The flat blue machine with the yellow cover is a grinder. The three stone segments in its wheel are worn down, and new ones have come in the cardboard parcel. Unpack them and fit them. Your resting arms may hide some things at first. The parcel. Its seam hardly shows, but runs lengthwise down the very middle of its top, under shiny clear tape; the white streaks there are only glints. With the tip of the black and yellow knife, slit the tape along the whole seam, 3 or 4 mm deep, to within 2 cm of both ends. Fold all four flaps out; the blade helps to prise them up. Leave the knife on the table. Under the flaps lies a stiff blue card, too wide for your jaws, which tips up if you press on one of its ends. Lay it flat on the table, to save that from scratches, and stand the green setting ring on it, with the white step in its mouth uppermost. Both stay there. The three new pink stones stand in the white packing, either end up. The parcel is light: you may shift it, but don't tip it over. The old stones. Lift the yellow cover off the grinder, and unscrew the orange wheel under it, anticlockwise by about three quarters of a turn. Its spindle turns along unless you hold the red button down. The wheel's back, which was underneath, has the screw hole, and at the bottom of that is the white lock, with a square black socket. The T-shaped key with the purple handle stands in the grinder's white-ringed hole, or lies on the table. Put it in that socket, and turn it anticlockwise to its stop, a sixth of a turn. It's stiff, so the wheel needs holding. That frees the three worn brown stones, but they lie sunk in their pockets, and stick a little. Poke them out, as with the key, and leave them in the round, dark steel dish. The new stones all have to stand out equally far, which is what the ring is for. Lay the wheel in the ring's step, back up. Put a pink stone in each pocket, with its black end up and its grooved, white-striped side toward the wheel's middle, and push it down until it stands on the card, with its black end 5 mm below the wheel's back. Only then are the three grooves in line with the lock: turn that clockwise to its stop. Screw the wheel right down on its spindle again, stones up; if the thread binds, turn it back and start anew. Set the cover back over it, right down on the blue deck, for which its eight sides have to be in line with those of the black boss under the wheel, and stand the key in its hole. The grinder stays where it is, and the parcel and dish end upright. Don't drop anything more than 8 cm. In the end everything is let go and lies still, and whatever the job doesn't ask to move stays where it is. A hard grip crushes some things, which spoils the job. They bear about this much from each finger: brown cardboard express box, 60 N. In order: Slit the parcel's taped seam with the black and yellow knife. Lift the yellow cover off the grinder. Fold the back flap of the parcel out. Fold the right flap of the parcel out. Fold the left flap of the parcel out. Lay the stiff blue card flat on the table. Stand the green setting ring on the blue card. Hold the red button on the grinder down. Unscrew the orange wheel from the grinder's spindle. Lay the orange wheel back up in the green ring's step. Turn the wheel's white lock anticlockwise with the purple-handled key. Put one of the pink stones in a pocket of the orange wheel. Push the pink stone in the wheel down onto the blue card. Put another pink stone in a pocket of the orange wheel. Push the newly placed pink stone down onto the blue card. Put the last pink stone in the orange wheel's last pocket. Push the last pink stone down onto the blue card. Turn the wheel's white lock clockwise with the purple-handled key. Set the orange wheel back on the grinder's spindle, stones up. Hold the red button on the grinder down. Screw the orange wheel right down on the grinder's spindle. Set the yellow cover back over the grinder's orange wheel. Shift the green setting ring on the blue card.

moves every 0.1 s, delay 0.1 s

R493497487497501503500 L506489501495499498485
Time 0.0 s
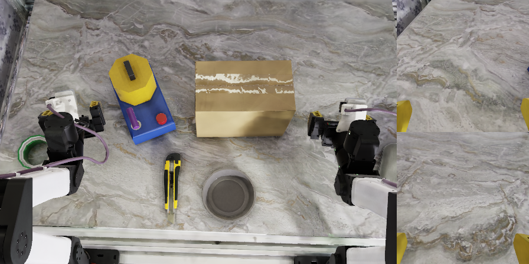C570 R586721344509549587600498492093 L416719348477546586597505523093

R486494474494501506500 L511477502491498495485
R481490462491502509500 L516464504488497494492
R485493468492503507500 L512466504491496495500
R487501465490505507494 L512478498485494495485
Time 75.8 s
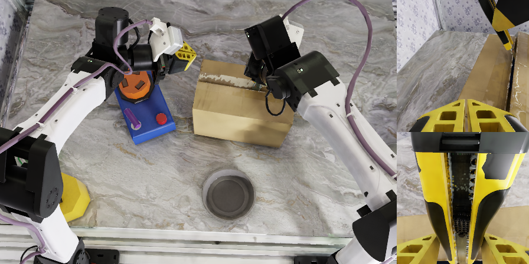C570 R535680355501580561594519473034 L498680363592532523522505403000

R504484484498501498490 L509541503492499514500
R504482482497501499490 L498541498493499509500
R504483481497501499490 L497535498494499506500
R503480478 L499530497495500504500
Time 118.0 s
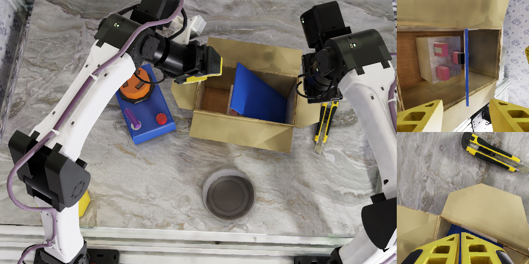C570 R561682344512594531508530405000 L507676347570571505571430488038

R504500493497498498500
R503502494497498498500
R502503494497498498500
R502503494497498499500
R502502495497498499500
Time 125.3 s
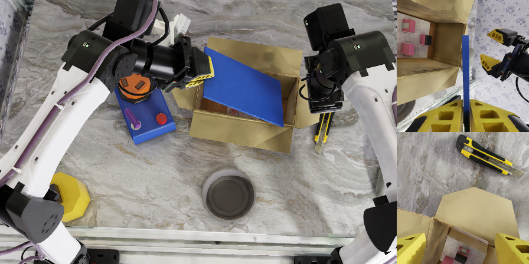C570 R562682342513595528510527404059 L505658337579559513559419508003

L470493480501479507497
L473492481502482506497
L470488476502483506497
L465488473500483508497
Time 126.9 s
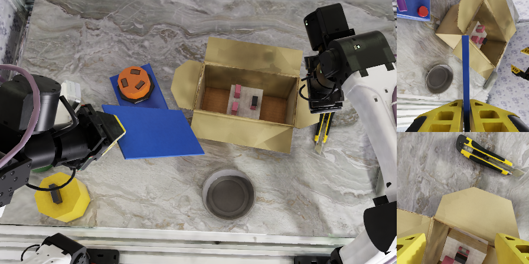C570 R562682342513595528510527404059 L466652305553573543563432538003

L472522478506492502497
L479523483507491501497
L486527487508491500497
L489534489506489499497
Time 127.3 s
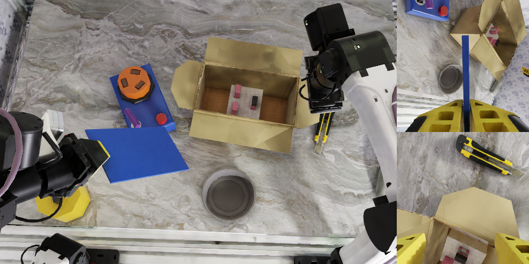C570 R562682342513595528510527404059 L458660296549574547562433541003

L496534494507489498497
L501532500509487496497
L505532504509486496497
L502522510509485495497
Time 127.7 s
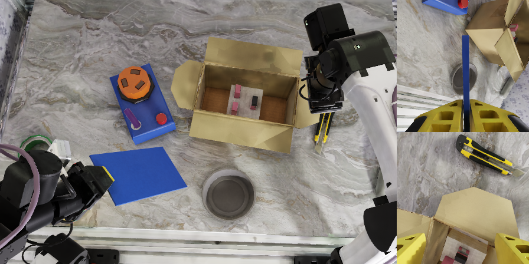C570 R562682342513595528510527404059 L458675289547574548561434543003

L497505515509486495497
L494493517510487494497
L495490514509490495497
L496492511508493496497
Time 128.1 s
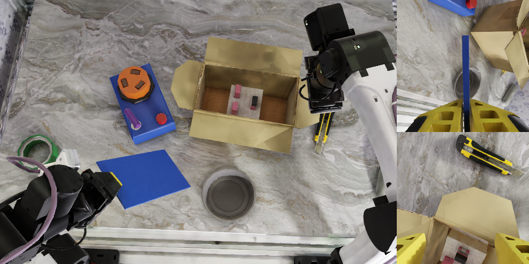C570 R562682342513595528510527404059 L460680290544574552558433546003

L503497517510494494497
L511501524512495492497
L516509525510496493497
L518511524509497494497
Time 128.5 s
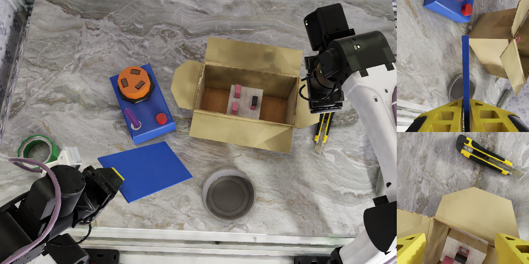C570 R562682342513595528510527404059 L461682293544570556555430545003

L517515521506498496497
L516521519504498498497
L514522518504498498497
L514519517505498497497
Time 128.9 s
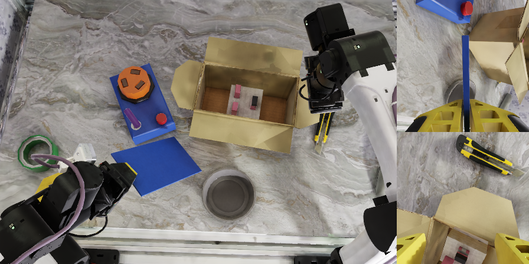C570 R562682342513595528510527404059 L466690297544570557554429545003

L511509515505498497497
L510504514506498496497
L509503513506498496497
L507504510506498497497
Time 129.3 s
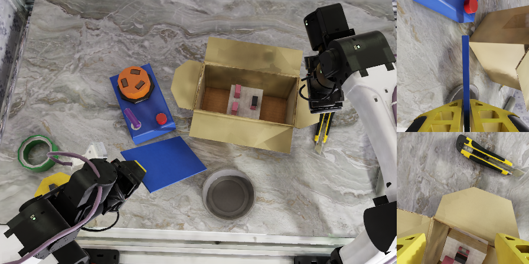C570 R562682342513595528510527404059 L469695300544569557553429545003

L505505507504498498497
L503504506503498498497
L501506505503498499497
L500508504502498500497
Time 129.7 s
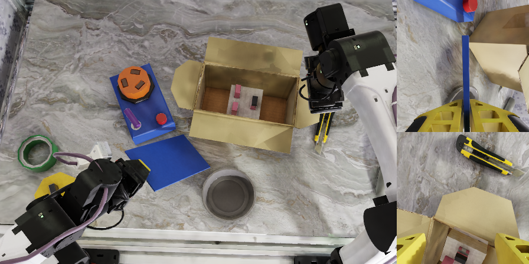C570 R562682342513595528510527404059 L470698301544568558553428545003

L500509504
L500507504502499500497
L500504503
L500501503
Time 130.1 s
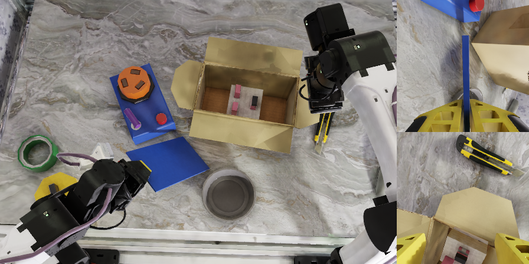C570 R562682342513595528510527404059 L470700302543570557554429546003

L500500503503499499497
L500500503
L500501503
L500500503
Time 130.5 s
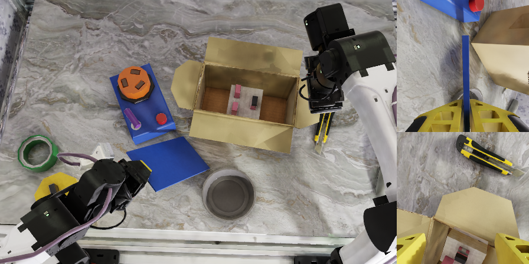C570 R562682342513595528510527404059 L470700302544570557554429546003

L499500502
L500498502
hold
hold
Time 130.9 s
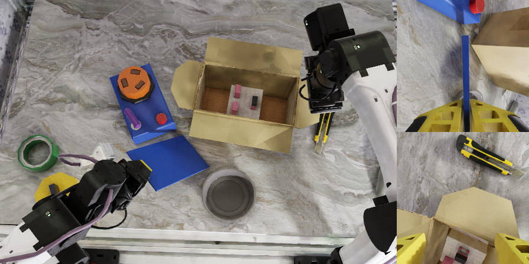C570 R562682342513595528510527404059 L470701302543569558553428545003

hold
hold
hold
hold
L496501497496500503519
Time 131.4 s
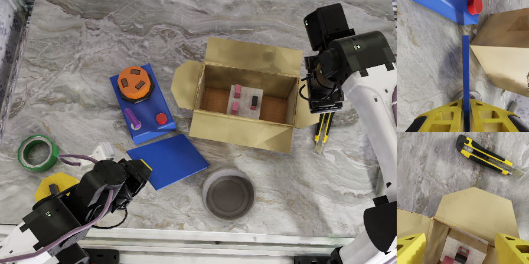C570 R562682342513595528510527404059 L470701303543568559553428545003

L493501494492501506519
L491506492491502507518
L490510490491502506505
L489516488490504506507
